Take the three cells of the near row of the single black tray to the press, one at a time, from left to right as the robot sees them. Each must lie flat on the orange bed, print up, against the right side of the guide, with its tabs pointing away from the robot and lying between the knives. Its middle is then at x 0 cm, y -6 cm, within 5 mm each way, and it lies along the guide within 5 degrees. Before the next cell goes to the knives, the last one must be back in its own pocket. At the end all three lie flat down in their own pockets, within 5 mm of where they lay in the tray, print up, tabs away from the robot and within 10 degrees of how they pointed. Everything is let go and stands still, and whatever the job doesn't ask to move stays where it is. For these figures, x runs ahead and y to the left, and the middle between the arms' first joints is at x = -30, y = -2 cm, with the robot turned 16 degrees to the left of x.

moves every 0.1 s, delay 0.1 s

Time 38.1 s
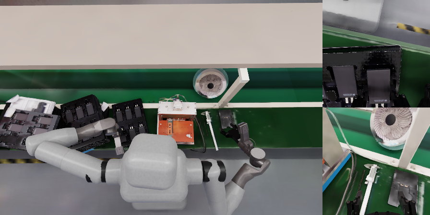C569 R598765315469557576593502537070e568741203 L428794306500600500403500475041e364687274

L500506499
L500505500e499507499
L500505499e499508498
L500504499
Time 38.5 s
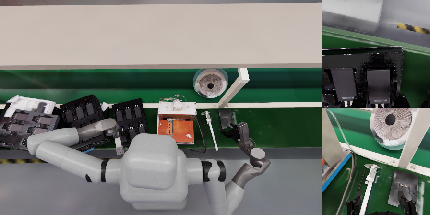C569 R598765315469557576593502537070e568741203 L428796306500600500403500476041e364689275

L500504499
L500502501
L500502501
hold
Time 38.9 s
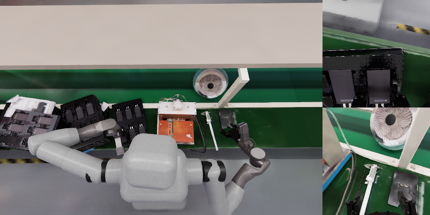C569 R598765315469557576593502537070e568741203 L428797306499600500403499475041e364690275

L501502500
hold
L500502500
hold
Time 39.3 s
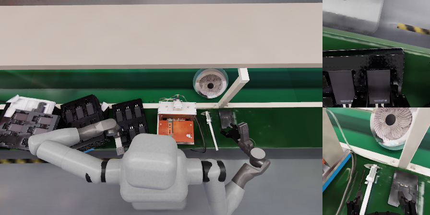C569 R598765315469557576593502537070e568741203 L428797306499600500403500475041e364690275

L500502499
L500500500
hold
L500499500
L499498500
L500498500
L500499500500500500514
L500500499500500500507
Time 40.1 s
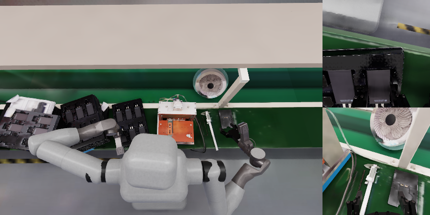C569 R598765315469557576593502537070e568741203 L428797306499600500403499476042e364690275

L500499499500500500505
hold
hold
hold
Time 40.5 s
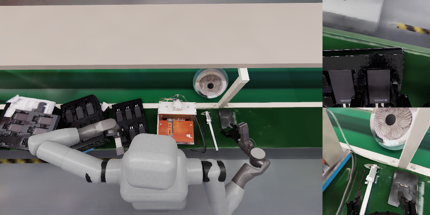C569 R598765315469557576593502537070e568741203 L428797306499600500403500476049e364690275

L500493501
L499486501
L505483503
L510483504
L520491506
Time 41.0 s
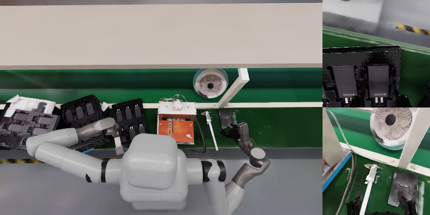C569 R598765315469557576593502537070e568741203 L428792306499600499403499475049e364689274

L525498507
L521502504
L516502503
L514502503
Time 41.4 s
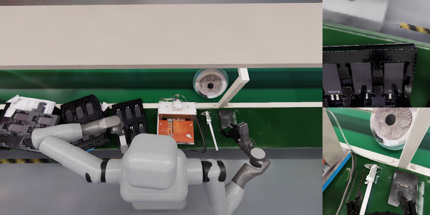C569 R598765315469557576593502537070e568741203 L436791308500600500403500475049e367689282

L513502503
L510502502
L508501502e508494512
L507501502e508493512
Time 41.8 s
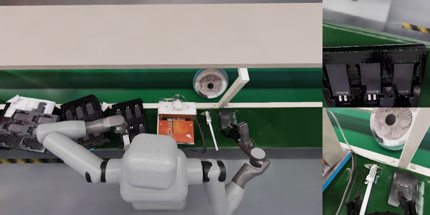C569 R598765315469557576593502537070e568741203 L441792309500600500403500475049e370689287

L507501503
L507501502
L508501502
L505501502
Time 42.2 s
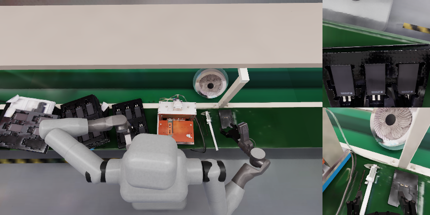C569 R598765315469557576593502537070e568741203 L443792309499600500403499476049e373688291

L502501501
hold
hold
L501504501
L502506501500499500500
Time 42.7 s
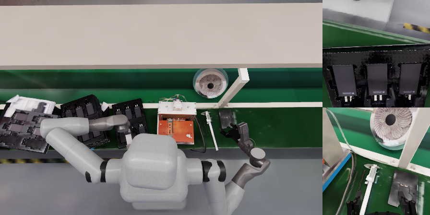C569 R598765315469557576593502537070e568741203 L444792310499600500403499476049e374688292

L501507500
L500507499
L499506500
L500506500
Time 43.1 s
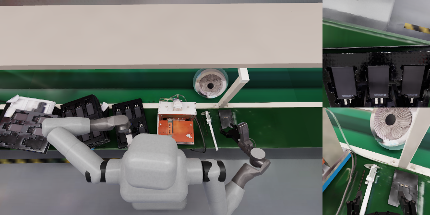C569 R598765315469557576593502537070e568741203 L445794310499600500403499475049e374689293

L500506500
L500506499
L500505499
L500504500
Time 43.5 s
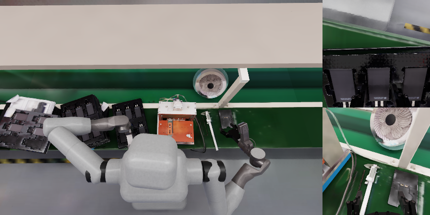C569 R598765315469557576593502537070e568741203 L445796310499600500403499475049e375690293

L500503500
L500503500
L500502499
hold
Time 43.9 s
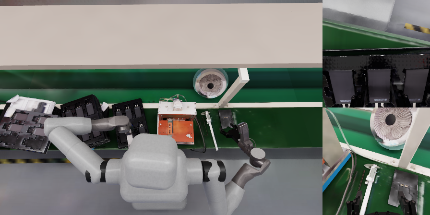C569 R598765315469557576593502537070e568741203 L445797310499600500403499475049e375690294

hold
hold
L500500500500500500484
L500500500500500500484
L500500500500500500490
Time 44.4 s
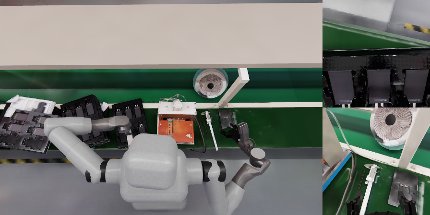C569 R598765315469557576593502537070e568741203 L445797310499600500403499475043e375690294

L500500500500500500492
L500500500500500500492
L500500500500500500492
L500492501
L499484501
L501473502
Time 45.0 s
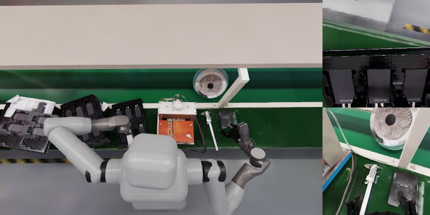C569 R598765315469557576593502537070e568741203 L445796310499600500403499475042e375689293

L503468502
L514467503501503499490
L523469503501506499490
L534470502501510499490e525478524
